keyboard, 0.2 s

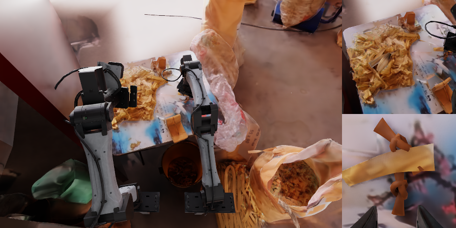R 83 923 618, 0 100 10, 87 5 -49, 37. L -174 575 409, 8 63 77, 99 1 -11, 98. Camera 974, 0 88 48, 100 0 0

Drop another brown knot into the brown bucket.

R> f16 s2 k1 x1
